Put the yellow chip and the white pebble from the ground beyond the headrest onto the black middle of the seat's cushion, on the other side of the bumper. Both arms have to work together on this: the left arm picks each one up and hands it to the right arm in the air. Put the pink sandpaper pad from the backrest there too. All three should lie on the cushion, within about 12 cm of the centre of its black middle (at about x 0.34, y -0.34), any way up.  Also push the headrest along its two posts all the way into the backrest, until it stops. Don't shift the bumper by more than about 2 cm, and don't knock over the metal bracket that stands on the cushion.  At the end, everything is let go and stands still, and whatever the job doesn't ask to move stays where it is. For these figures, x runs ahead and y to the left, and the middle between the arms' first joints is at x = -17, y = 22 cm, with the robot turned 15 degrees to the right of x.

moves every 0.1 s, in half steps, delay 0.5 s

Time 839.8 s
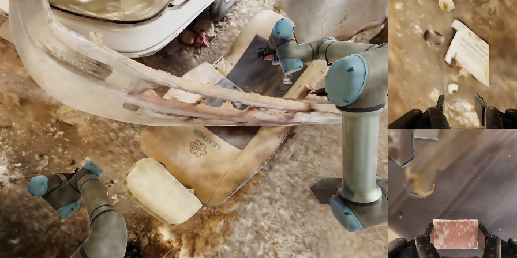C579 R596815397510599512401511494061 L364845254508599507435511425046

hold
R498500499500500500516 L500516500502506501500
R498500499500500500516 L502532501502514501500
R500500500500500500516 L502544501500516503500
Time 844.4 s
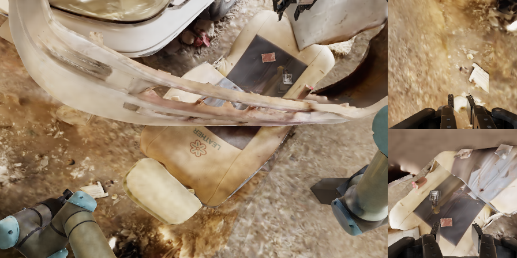C579 R578702379506598481400506499048 L390763233514596526438529427020

R423440408475506504500 L584374479517488490490
R419454400475506504500 L594382489518488488490
R419462400473506503500 L602386495520488490490
R416476398473506503500 L613398508520488490490
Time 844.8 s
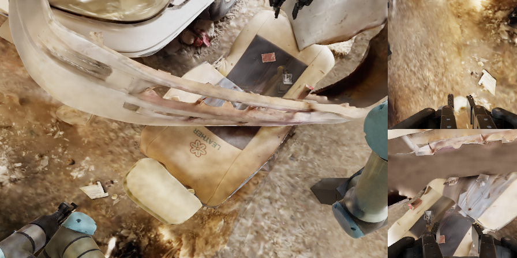C579 R567684365503595468400504502048 L401739226517592535444538426020

R414484396473508503500 L619406517520486490490
R414492394475506504500 L624422530520486490490
R415494392475506504500 L628430538521486488490
R415496392473506503500 L635446548521486488490
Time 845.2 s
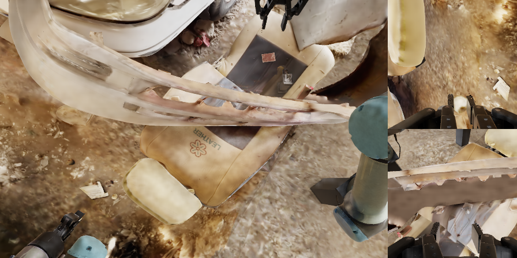C579 R553674347499588453400502505048 L418717223520586546453550427020

R416494390473508503500 L636456554521486488490
R418498391473508503500 L636468561521486491490
R422502389475506504500 L634474564521488488490
R424504386476506505500 L634478564521486488490
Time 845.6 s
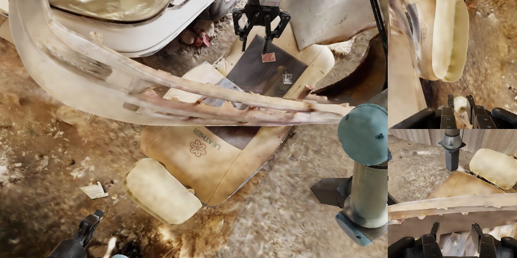C579 R538671328495580440400500509048 L440702228521578559463562431020

R428510384478506504500 L634478564521486488490
R435524382478506504500 L630478562520486490490
R445532381480504503500 L624478560519488491490
R460544388483504503500 L604482550516490492490
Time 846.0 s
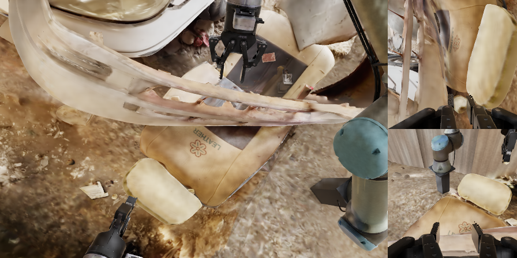C579 R522670308490568428401500514048 L465695239520568570474573437020

R472550396486504502500 L590484543513492492490
R482548416490502500500 L561490529509494494490
R485540428492502501500 L548490522508496496490
R491530451 L521496508
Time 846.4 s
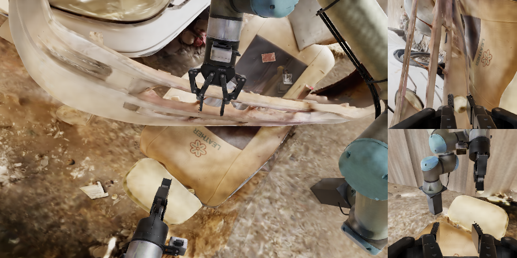C579 R510673286486557419401500517048 L489691251518557580484582445020

R493522463 L510498503
R496512482
R497506493
R499502502
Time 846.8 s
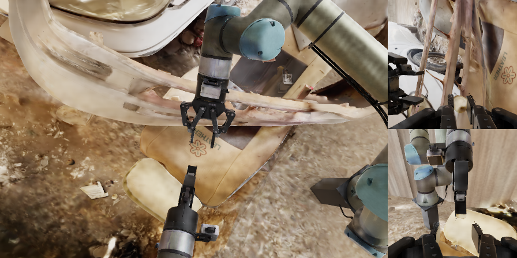C579 R506682269485551416402501518048 L502689257517551584490586450020

hold
R495508489
R492516480497500500500
R489524467
